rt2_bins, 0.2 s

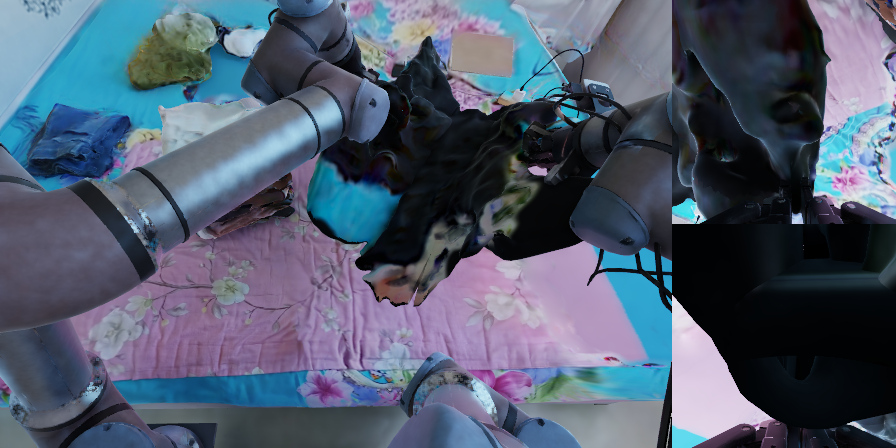R 476 -376 349, 61 6 -79, 49 76 43, 9. L 680 -61 362, 49 -32 -81, 54 84 0, 10. Camera -5 -3 828, 57 -2 -82, -1 -100 1

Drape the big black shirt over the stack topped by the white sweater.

0 156 140 158 132 126 156 255 118 157 158 129 128 156 254
